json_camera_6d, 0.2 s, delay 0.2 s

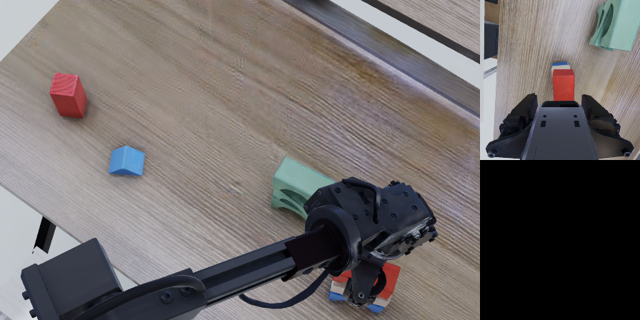R 124 102 748, 0 39 92, 37 -85 37, 56. Camera 848, 0 -39 -92
{"arm": {"position": [0.124, 0.102, 0.748], "rotation": [-0.930, -0.341, 0.141, 0.368, -0.854, 0.367], "gripper": 0.056}}

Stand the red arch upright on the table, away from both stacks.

{"arm": {"position": [0.127, 0.106, 0.750], "rotation": [-0.929, -0.339, 0.150, 0.370, -0.854, 0.364], "gripper": 0.056}}
